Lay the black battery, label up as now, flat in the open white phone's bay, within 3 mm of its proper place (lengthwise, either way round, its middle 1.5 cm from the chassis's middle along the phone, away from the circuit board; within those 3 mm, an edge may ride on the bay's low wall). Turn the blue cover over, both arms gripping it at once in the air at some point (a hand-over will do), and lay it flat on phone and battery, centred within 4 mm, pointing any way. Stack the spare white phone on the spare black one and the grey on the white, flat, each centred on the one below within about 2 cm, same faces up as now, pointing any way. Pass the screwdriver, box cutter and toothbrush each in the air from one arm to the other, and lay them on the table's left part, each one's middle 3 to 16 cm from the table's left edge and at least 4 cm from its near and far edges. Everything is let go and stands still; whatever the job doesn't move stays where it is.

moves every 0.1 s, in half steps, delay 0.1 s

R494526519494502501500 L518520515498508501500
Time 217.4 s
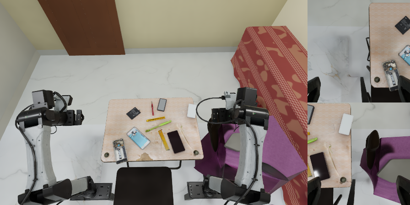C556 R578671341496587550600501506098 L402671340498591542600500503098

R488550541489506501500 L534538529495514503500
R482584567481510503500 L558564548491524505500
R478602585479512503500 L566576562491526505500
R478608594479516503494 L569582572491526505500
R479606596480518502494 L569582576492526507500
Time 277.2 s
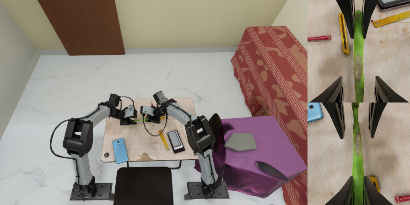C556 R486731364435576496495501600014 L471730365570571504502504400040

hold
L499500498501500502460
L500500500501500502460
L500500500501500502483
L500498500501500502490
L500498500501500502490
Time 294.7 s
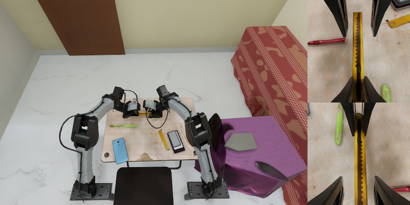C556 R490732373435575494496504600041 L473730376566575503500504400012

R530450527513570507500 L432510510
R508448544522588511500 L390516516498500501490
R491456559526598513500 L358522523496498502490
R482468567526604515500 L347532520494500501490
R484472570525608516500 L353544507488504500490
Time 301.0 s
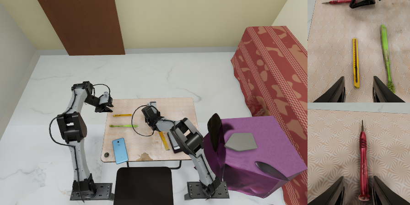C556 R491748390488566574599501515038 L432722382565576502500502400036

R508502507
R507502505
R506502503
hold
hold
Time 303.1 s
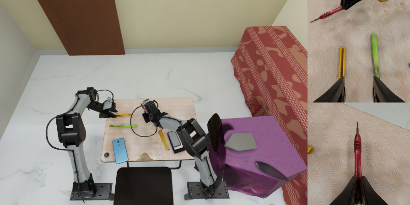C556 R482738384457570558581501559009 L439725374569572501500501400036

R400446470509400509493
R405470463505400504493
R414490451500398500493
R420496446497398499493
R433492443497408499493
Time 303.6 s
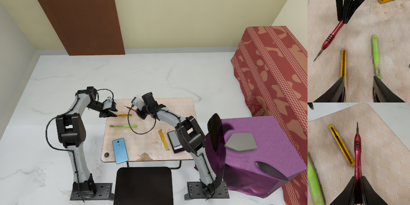C556 R465732381430566527535499594009 L439724375569572502500502400036

R446490443496420500493 L497504499
R471494447493444499493 L497504499
R489498456491466500493 L497504499
R502500462490480499493 L497504499
R499494473492488502492 L497504499
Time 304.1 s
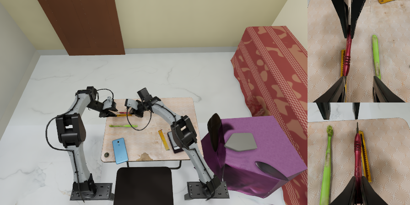C556 R458731377425567501500498600009 L439724375569572502500502400036

R497492481495492503492 L499504498
R495488487496494505492 L499504498
R495488491496496505492 L499504498
R494490494 L499504498
R496490497 L499504498
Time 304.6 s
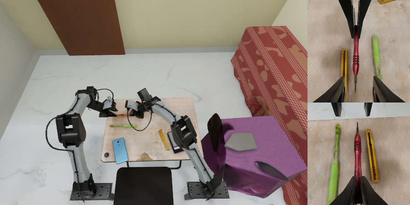C556 R459731374425566496496501600009 L439724375569572502500502400036

R498494501 L499504498
R498496501 L499504498
hold
L499504498
L499504498
hold
L499504498
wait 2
L523516504501504497500
L543530508503506496500
L555540509503506496500
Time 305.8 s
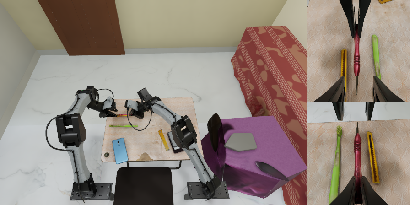C556 R458731374425566495495501600009 L440724375569572502500503400036

L557548508503504496500
L536540508
L517528511
L506516511
L504514507
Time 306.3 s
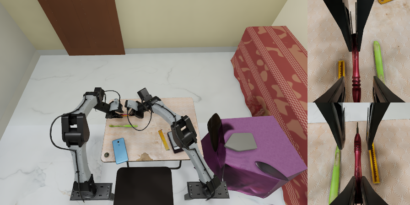C556 R458731374425566495495501600009 L448729375569573501496505400036

L504514503
L504512503
L505512502
L504508500
L504502500
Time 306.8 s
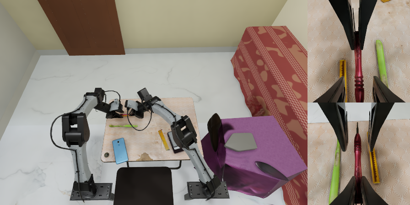C556 R458731374425566495495502600009 L448730376569572501497505400036

hold
L503496501
hold
hold
hold
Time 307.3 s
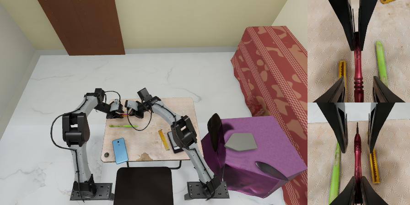C556 R458731374425566496495501600009 L448730376570571501497504400036

L498498501500500500464
L498498501500500500464
L498498501500500500485
L500498500500502500492
L500498500500502500492
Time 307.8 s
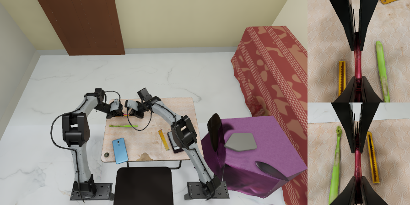C556 R458731374425566496496502600009 L448730376570571501498504400008

L500498500500502500492
hold
hold
R500498500502498499529
R500498500502498499529
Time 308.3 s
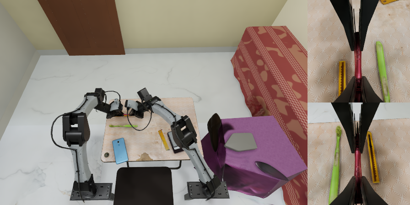C556 R458731374425566496496502600012 L448730376570571501498503400008

R500500500502498499522
R503508496
R504512495
R504512495
R528490494
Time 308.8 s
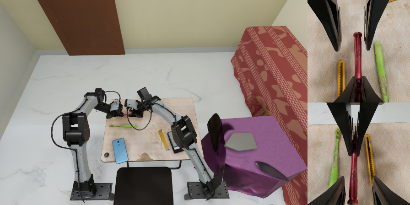C556 R458729375424565497495499600037 L448730375570571500496503400008

R553470494
R588450482496500497521 L486518492499496503492
R609418475499502503521 L472536481497492504492
R617400468504500507535 L469562476497492504492
R610400460505498509525 L467570481498492505492
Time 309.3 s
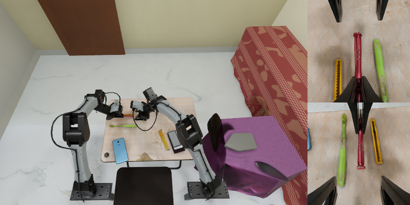C556 R471728371427569495496504600063 L447734373570571499497501400008

R592420456504496507530 L477558499505494504492
R584444454500494504518 L487554505506498503492
R553466464497494504509 L490552503
R529478473497496504500 L492552498
R510486481497496504500 L490536494
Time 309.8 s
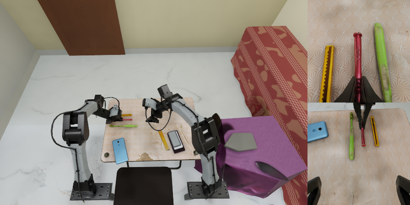C556 R487716367426567497497500600098 L445743373570571501500502400008

R507488483497498504500 L490524494
R504482486498498505500 L492516493498498505525
R505482488498498505500 L491514491497498504524
R502480492 L490514490497498504519
R502484495 L492514489
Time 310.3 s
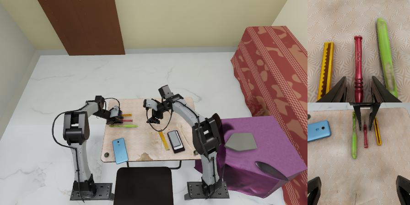C556 R488715365426567496495501600098 L445746373570571502500503400032

R502494495 L491512491
L492506498
R502506499 L493474499
R501504502 L493444499
L487414498500498504524
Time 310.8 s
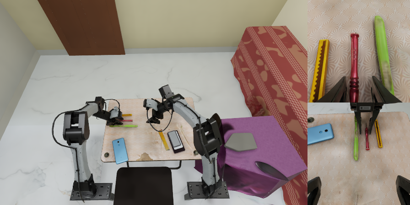C556 R488713364425566495495501600098 L445747372570571501500501400032

L485386501502500504524
L486374508505500502535
L487378505506500499523
L488396495502502499532
L490408490499502498520
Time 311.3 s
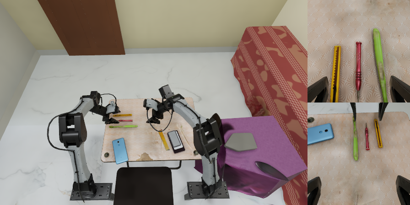C556 R488713364425566495495501600098 L441732373568573502502501400083

L495428491502504499511
L500444491
L504456491
L504460495506502499500
L503460501509502500500
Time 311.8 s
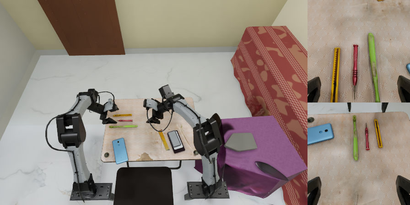C556 R488713364425566495495501600098 L440727372569573499501498400097

L504460503509502500500
L504464503508502498500
L504476503
L503490501
hold
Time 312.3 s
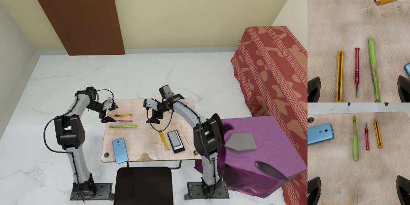C556 R488713364425566495495501600098 L440722372568573502501502400097

L503502501
hold
L504502503
hold
hold
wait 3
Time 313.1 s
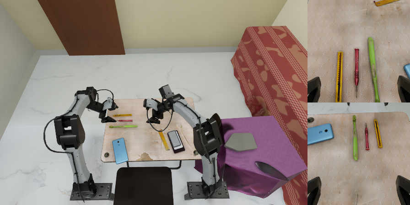C556 R488713364425566495495501600098 L440722372569572502500502400097

hold
L500504500
L500504500
L500504500
L500504500
L500504500
L500504500
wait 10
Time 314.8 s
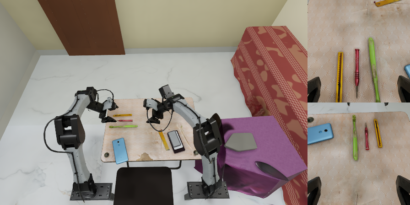C556 R488714364425566495495501600098 L440722372569572502500502400097

done
